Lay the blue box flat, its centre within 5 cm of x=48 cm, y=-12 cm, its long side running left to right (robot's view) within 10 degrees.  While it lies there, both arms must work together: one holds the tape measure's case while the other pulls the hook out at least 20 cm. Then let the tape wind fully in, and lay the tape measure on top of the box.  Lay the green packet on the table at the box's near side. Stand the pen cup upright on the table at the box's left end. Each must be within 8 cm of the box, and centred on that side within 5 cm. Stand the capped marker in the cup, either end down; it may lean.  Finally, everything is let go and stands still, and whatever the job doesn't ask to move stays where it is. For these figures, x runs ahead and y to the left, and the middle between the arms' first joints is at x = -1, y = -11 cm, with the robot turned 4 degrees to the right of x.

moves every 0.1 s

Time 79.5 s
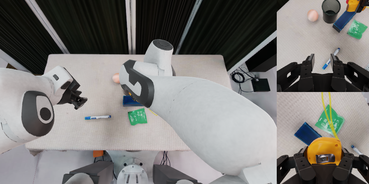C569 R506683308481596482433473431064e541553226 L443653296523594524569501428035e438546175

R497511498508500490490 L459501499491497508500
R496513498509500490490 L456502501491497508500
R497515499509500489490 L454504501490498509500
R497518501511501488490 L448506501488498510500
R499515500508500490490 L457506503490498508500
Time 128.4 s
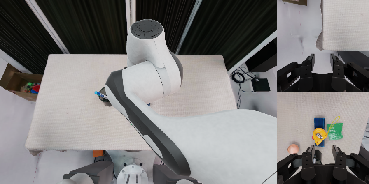C569 R505648304497600499511499401040e556543203 L356655257500600500600500501035e438543186

R509495496501502496500
R509495496501502496500
R508495496501502497500
R508495496501501497500
R508495496501501497500
R508496496501501497500
R508496496501501497500
R508496496501501497500
R508496496501501497500
R508496496501501497500
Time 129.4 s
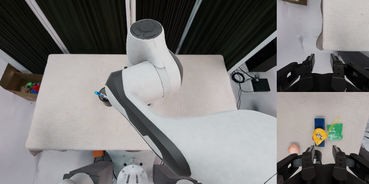C569 R505648304498600500511500401040e556543203 L356655257500600500600500501035e438543186

R508496496501502497500
R506497496
R504499497
R504501498
R503502499
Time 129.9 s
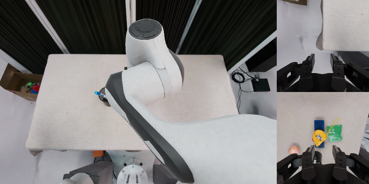C569 R506646303500600500510500400040e556543202 L356655257500600500600500501035e438543186

R503502499
R503502499
R503502499
R503501499
R503501500
R503501500
R503501500
R503501500
R503501500
R503501499
R502501499
R502501500
hold
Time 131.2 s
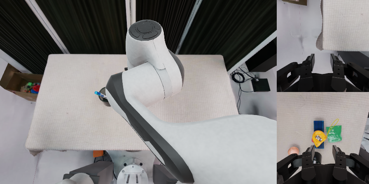C569 R506647303500600500510500400040e556543202 L356655257500600500600500501035e438543186

done
